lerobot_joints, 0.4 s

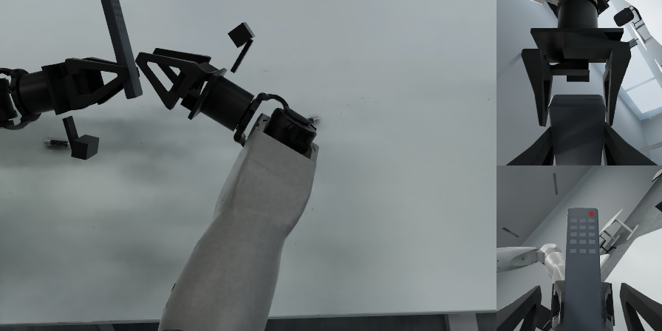R joints -42 -5 60 49 -59 -35 85, 531 212 204, -46 85 26, 43 47 -78, 67. L joints -9 58 -35 -108 -79 29 -26, 491 225 186, 86 -46 21, 44 46 -77, 38. Camera 404 -213 805, 22 34 -91, 83 -55 0
{"right_j1.pos": -42.2, "right_j2.pos": -5.5, "right_j3.pos": 60.0, "right_j4.pos": 48.7, "right_j5.pos": -59.1, "right_j6.pos": -35.0, "right_j7.pos": 85.1, "right_grip.pos": 75, "left_j1.pos": -8.9, "left_j2.pos": 57.5, "left_j3.pos": -35.0, "left_j4.pos": -107.6, "left_j5.pos": -79.2, "left_j6.pos": 29.2, "left_j7.pos": -26.1, "left_grip.pos": 42}

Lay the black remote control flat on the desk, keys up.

{"right_j1.pos": -42.4, "right_j2.pos": -6.1, "right_j3.pos": 60.9, "right_j4.pos": 49.3, "right_j5.pos": -60.8, "right_j6.pos": -33.9, "right_j7.pos": 84.2, "right_grip.pos": 75, "left_j1.pos": -9.0, "left_j2.pos": 57.4, "left_j3.pos": -35.2, "left_j4.pos": -107.5, "left_j5.pos": -79.4, "left_j6.pos": 29.4, "left_j7.pos": -25.9, "left_grip.pos": 0}
